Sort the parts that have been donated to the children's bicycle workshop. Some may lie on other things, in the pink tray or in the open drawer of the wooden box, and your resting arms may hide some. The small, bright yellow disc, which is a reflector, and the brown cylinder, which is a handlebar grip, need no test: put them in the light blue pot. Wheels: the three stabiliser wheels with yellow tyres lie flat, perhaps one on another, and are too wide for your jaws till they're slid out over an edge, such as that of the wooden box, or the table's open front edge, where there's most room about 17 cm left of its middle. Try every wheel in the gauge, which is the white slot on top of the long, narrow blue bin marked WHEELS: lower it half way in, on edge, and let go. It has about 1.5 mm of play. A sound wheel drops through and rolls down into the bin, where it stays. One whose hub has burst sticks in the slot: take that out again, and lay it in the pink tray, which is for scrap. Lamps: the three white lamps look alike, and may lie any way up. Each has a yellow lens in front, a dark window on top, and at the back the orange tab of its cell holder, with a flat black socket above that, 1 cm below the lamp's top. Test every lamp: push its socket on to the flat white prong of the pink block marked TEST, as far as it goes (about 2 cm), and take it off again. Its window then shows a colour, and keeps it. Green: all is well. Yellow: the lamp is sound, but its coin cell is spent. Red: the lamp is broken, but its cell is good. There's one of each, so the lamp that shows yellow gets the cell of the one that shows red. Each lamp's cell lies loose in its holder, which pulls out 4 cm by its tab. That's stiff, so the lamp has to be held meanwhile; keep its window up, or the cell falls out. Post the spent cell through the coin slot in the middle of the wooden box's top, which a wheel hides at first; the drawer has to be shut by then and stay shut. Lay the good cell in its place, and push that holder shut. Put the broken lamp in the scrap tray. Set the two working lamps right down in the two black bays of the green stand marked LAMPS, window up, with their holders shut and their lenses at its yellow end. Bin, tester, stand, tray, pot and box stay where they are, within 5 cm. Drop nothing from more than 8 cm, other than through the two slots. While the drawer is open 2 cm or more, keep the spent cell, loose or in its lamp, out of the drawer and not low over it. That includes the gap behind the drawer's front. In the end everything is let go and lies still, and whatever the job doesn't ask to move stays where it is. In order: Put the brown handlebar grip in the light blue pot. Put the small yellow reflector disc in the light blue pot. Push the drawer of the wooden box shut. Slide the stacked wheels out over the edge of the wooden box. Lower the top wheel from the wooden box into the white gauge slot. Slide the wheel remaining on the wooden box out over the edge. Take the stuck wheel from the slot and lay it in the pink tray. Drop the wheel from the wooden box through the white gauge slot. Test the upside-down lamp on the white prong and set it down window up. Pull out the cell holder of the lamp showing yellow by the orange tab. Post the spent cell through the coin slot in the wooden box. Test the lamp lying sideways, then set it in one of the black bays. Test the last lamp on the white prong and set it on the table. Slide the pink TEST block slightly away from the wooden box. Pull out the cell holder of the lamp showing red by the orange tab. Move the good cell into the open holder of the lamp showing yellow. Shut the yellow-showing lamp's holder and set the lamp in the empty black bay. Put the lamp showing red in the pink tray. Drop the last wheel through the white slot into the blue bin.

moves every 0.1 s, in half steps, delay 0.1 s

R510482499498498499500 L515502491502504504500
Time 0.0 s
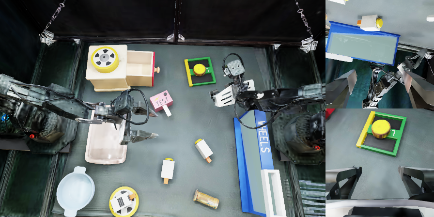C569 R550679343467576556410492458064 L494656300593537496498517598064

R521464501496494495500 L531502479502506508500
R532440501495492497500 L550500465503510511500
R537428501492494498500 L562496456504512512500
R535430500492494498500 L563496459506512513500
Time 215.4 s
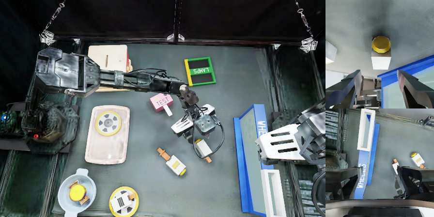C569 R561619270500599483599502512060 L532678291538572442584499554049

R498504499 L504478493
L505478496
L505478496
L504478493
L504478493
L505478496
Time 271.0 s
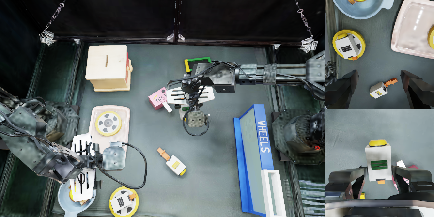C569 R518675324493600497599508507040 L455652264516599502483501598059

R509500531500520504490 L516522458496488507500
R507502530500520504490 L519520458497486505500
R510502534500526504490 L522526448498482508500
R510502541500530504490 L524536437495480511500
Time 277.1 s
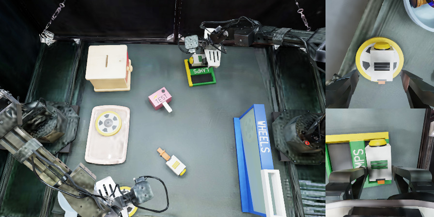C569 R538685381477596517503518402040 L464676241500600501457499590059

R499510495
R502506492
R507506488
R509506485
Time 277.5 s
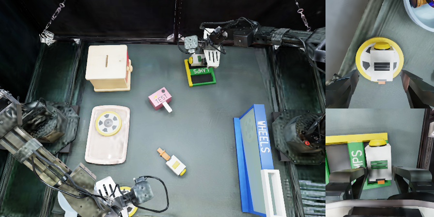C569 R538686382477596518503519402040 L464676241500600501457499590059

R509504485
R509500485
R506500487494498494490
R504498490488498488490
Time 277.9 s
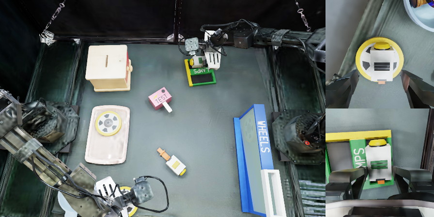C569 R539688380478596517503518402040 L464676241500600501457499590059

R499500495484498483490
R496506495484498481490
R498508496484500481490
R498508496484500481490
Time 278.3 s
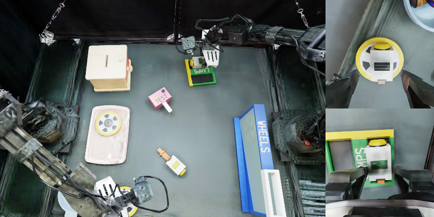C569 R539688380487599508505509401039 L464676241500600501457499590059

R499508495487500483490
R499504495491498488490
R497500493495498492490
R496500495
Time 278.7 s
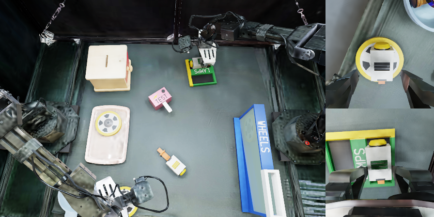C569 R539689380495600501505501400039 L464676241500600501457499590059

R496498495
R497500493
R497498493
R497498493
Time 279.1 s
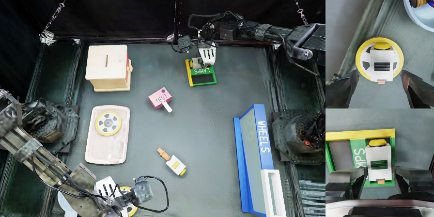C569 R539689381496600500505501400039 L464676241500600501457499590059

R497498493
R497498493
R497498493
R496498495
R498498496
R499500495
R498500496
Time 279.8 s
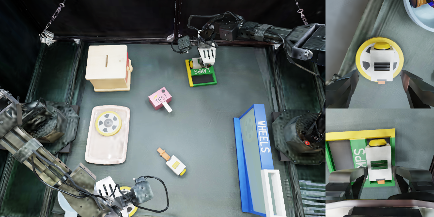C569 R539689380496600501505501400039 L464676241500600501457499590059

R497498498
R497498498
R498500496
R498500496
R497498498
R498500496
R498500496
R498498496
R498498496
R497498498
R498498496
R498500496
R498498496500498500515 L499518502
R498500496500498500515 L499536502
R498476496500498500512 L495552504
R498460499 L494558506
R499458502 L491550506504502505500
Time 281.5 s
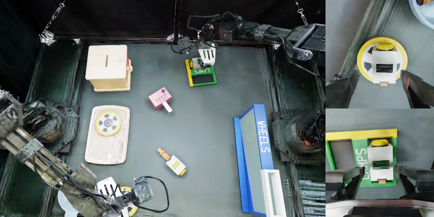C569 R539689379497600499506499400052 L465679241502600499457502590059

R495452504 L491542506504502505500
R495450504 L491534506504500505500
R494450506 L491532506504500505500
R494454506504500505500 L491530506504500505500
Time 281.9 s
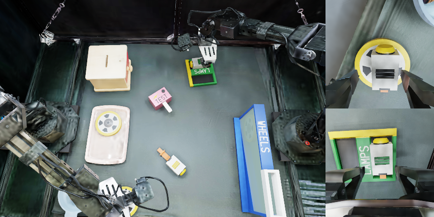C569 R539684379498600499506499400052 L465683241502600499457502590059

R495460504 L490530508504502505500
R497466505 L490528508504502505500
R497466505 L491524506
R497466505 L491520506
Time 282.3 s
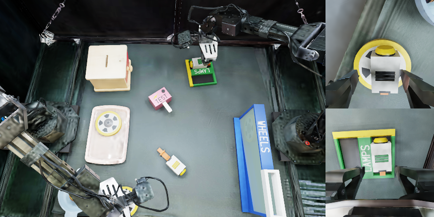C569 R539681379498600499506499400052 L465684241502600499457502590059

R497464505 L491520506504500505500
R497466505 L491520506
R497470505 L491520506
R497474505 L491520506
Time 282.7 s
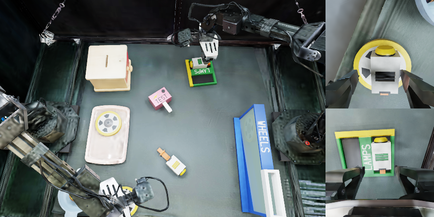C569 R539679379498600499506499400052 L465684241502600499457502590059

R497478505 L491520506
R497480505 L491520506
R497480505 L491520506
R497480505 L491520506
R497480505 L494514506
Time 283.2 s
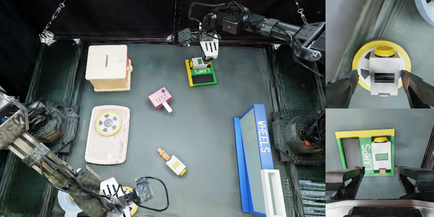C569 R539678379498600499506499400052 L464685241501600499457501590059

R497480505 L497508505
R498484503 L498504503
R498490503 L498504503
R499496502 L497504501
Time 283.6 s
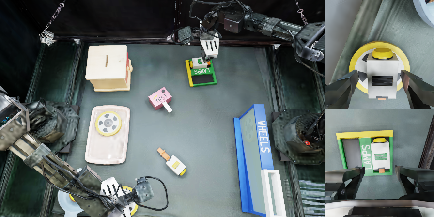C569 R539676380497600500506500400052 L464686241500600500457500590059

L497504501
hold
L499502502500502500460
L499502502500502500460
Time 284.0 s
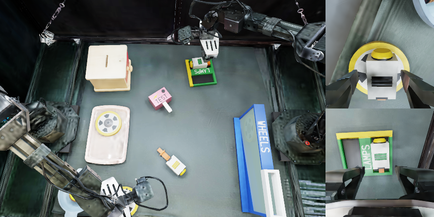C569 R539676380496600500506500400052 L464687242500600500457500590052

L500500500500500500460
L500500500500500500461
L500500500500500500461
L500500500500500500461
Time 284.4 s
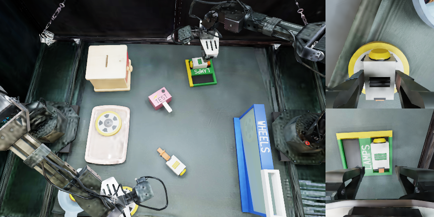C569 R539676380496600500506501400052 L464687242500600500457500590040

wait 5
R503486483500494500500 L499478502
R507468469500488500500 L499458502
R514446443497476501500 L510434511498492499490
R517434422496468500500 L525412517496484495490
R517436419496470500500 L538428526496476495490
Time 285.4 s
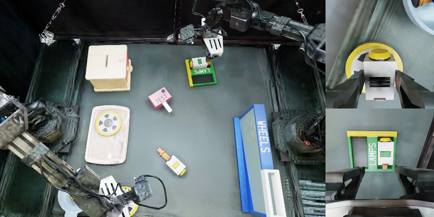C569 R540668375494600501515502401052 L463683243497600502456497590040

R518444424497472498500 L541452532496472495490
R518452432497474498500 L542470535496470495490
R515472453497482498500 L533474523494478494490
R515474453495484497500 L532474524496478495490
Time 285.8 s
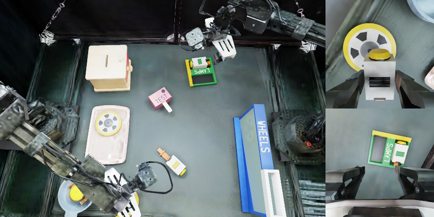C569 R542655363493600500530502405052 L468678249497600502442496582040

R516468447495480497500 L535474526495476492490
R517458438495476497500 L540478531497472493490
R513474452495482497500 L534478525497478493490
R513476452495482497500 L534478525496480495490
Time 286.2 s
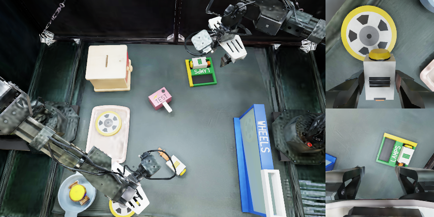C569 R543647355492600498541502409052 L472678254497600502431496573040

R516472447496478495500 L536480529496476495490
R515462437496474495500 L542482535496472495490
R510476452496482495500 L531486526498478496490
R511480451495480497500 L532486524498478496490
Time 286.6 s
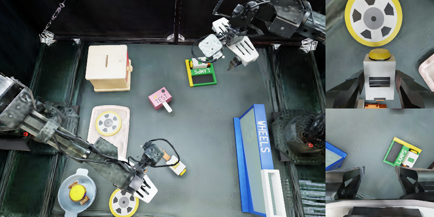C569 R546639346493600497552501414052 L477677259498600501422498563040

R513476445497476498500 L533490530498474496490
R514468431497470498500 L539492536499472497490
R510486450495478497500 L530494528499480497490
R512494446493478496500 L532492529499478497490
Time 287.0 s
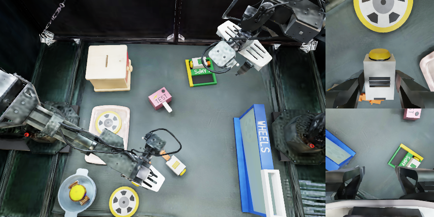C569 R547632336491600496563502423052 L481676264499600500414499551040

R515494437494474494500 L536494534499474497490
R515492429496470495500 L540494538499472497490
R516498423496466495500 L541494544499468497490
R517500422494466494500 L543494545498466499490
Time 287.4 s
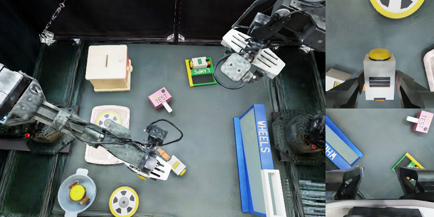C569 R549627326491599493574502433052 L485677270499600500407499538040

R515504429494470494500 L540494541498470499490
R516508428494468494500 L540494541499470497490
R517508426494466494500 L541494544499468497490
R514510431495470492500 L537492539499472497490
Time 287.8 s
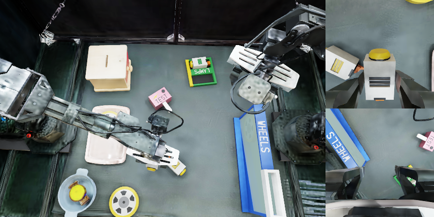C569 R552624313491599491586503449052 L491677277499600500402499520040

R515510429495470492500 L539492543499470497490
R518510424495466492500 L541492544499468497490
R516510432497468493500 L539492540499470497490
R515510429498468492500 L539492543499470497490
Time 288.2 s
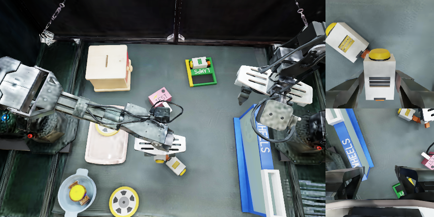C569 R555622300492599488594503466052 L497678284499600500400499501040

R515510425498466492500 L542492547501468498490
R514510431498470492500 L538492542499470497490
R512508430497468493505 L540490546499470497490
R514506427497466493505 L542490549499466497490
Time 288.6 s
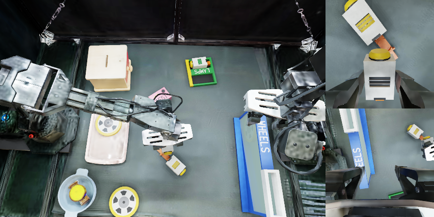C569 R558620288495599486599503484053 L502678290499600500401499483040

R512504435499470495500 L538490542499470497490
R508502437499472495500 L541492548499468497490
R507502439499472495500 L547492554499462497490
R504504448499478495500 L546498559499460497490
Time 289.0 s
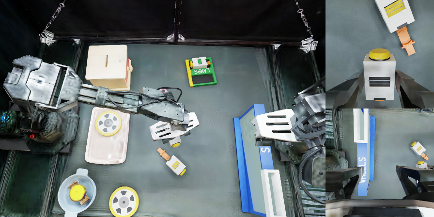C569 R561619277497599484600503502056 L508679298499600500407499464040

R498510461500484496500 L542500558499464497490
R496514476501490494500 L535500547499472497490
R492518486502494492500 L521506531499482497490
R489518491502498492500 L510510522499490497490
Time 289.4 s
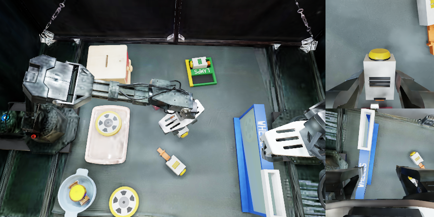C569 R562617271498598482599504510056 L514681306499600500416499446040

R490518494502498492500 L507510516
R490518494502498492500 L501510514
R490518494502498492500 L499510513
R491518495502498492500 L500506512
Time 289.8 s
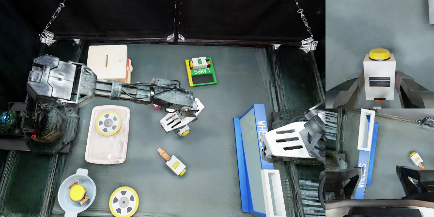C569 R562617271498598482599504511056 L514684308500600500417500444040

R491518495502498492500 L499506509
R491518495502498492500 L499506509
R490518494502498492500 L498506511
R490518494502498492500 L498504511
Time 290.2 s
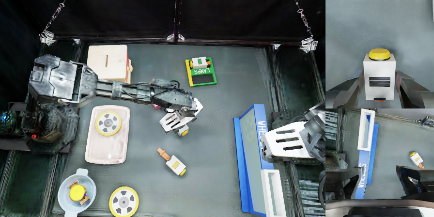C569 R562617271498598483599504511056 L514686309500600500417500444040

R493514496 L499500509
R495512497 L500498507
R495510497 L501494505
R495512497 L500494507
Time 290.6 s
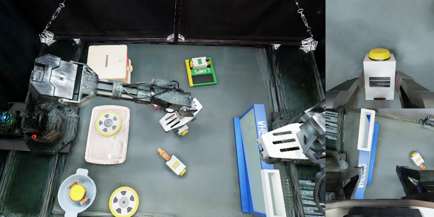C569 R562618271499599483599503511056 L514687309500600500417500444040

R495510497 L500494504
R495512497 L501494503
R495512497 L502494501
R495512497 L502494501
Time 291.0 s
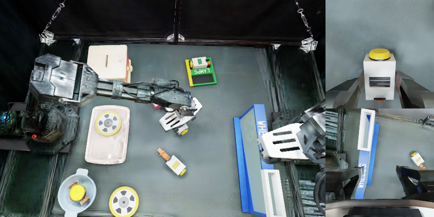C569 R562618271499599483599502511056 L514687310500600500417500444040

R495512497 L502494501
R495512497 L502494501
R497508498 L502494501
R497506498 L501494503
L502494501
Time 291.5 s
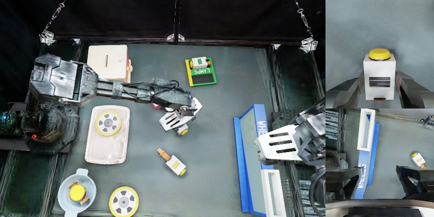C569 R561619270501599483599501511056 L514687310500600499417499444040

L502494501
L502494501
L502494501
L502494501
L503494499
L503494499
L503494499
L502496501
L502496501
L502496501
L503494499
L503494499
L503500502
L504506505
L504510505
L502516504
L501520503
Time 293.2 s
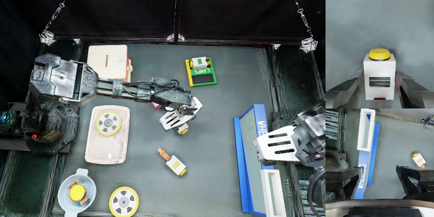C569 R561620270502599483599500511056 L514687310501600499417500444040

L500526500
L496530500
L493534500
L493536500
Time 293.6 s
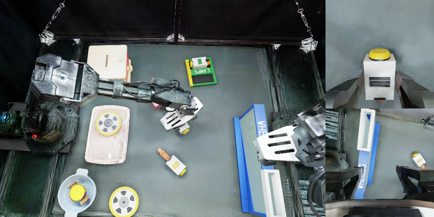C569 R561620270502599483599500511056 L515688310502600499417502444040

L491536499
L490530501
L500500500500500500490
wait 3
L492494509
L474480524
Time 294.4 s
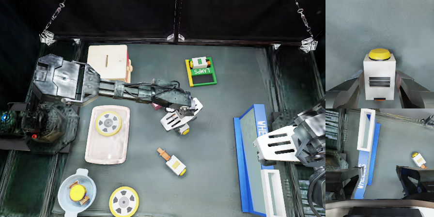C569 R561620270502599483599500512056 L515690310502600499417502444040

L467472531
L478476524
L489486510
L494492499
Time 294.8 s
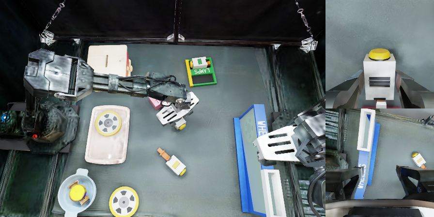C569 R561620270502599483599500512056 L512687315502600499418501443040

L498492496
L498492496
L498492496
L498492496
L498492496
L498492496
L498494496
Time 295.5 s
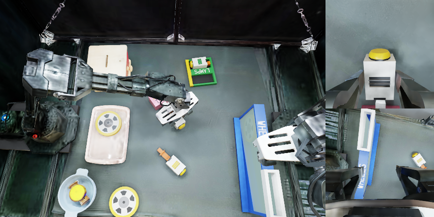C569 R561620270502599483599500512056 L511687315502600499418501443040

hold
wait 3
L499502502
L497500505
L497500505
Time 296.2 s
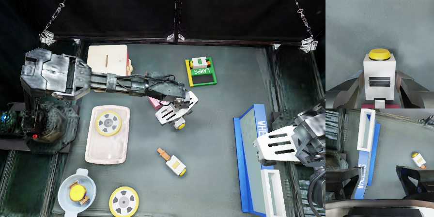C569 R561620270502599483599500512056 L511686315502600499418501444040

L496500507
L496500510
L495500511
L496500514
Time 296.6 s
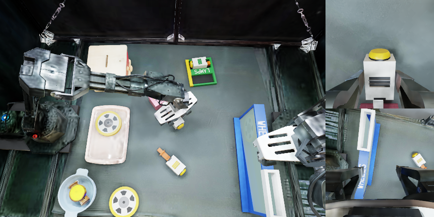C569 R561620270502599483599500512056 L510686315502600499417501444040

L496502514
L495500516
L495500516
L495502516
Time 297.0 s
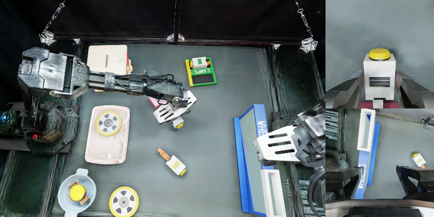C569 R561620270502599483599500512056 L510686316502600499417501445040

L496502518
L494502517
L496500518
L496502518
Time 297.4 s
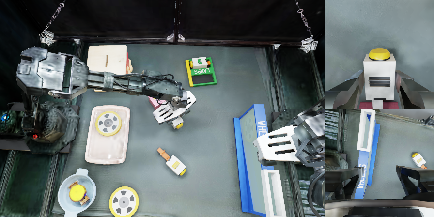C569 R561620270502599483599500512057 L509686315503600499416502445040

L497502520
L497502520
L497502520
L497502520
L497502520
L497502517
L497502517
L496502514
L496502510
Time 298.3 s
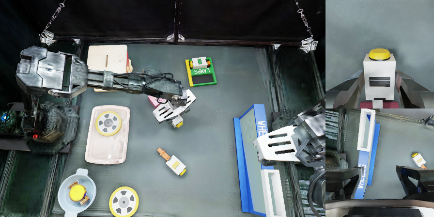C569 R561620270502599483599500512057 L509686317503600499417502444040

L498502508
L499502506
L498502508
L498504508
L499502506
L497504505
L497504505
L499502506
L499502506
L499502506
L497504505
L497504505
L499502506
L501504503
L502504501
L502506501
L503506499
L503506499
L503506499
L502506501
L500506504
L497506505
L496506507
L495506509
L493506512
L493504512
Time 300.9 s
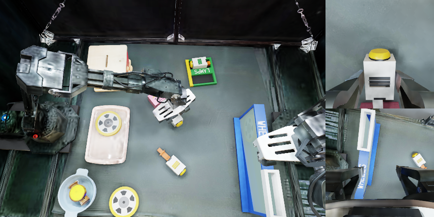C569 R561620270502599483599500512057 L509686317503600499417502444040

L491502511
L492502509
L492500509
L493502507
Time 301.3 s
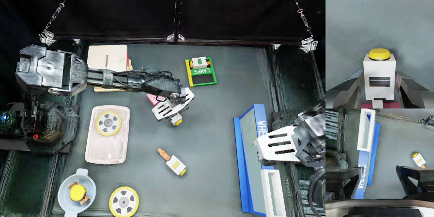C569 R561620270502599483599500512057 L508687319503600499417502444040

L496500507
L497500505
L496500502
L496502502
L496502502
L496502502
L496502502
L496502502
L498502503
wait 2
L499500502500498500490
L501500503499496502490
L502500504499492502490
